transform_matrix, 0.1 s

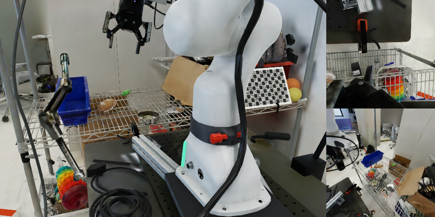R 336 164 340, -16 25 -96, -6 96 26, 83. Camera -478 254 467, 90 -24 -37, -26 -97 -1
matrix: -0.985 -0.056 -0.164 0.336 -0.096 0.964 0.247 0.164 0.144 0.259 -0.955 0.340; gripper: 0.083

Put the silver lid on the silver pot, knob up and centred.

matrix: -0.986 -0.067 -0.155 0.368 -0.104 0.964 0.243 0.144 0.133 0.256 -0.957 0.309
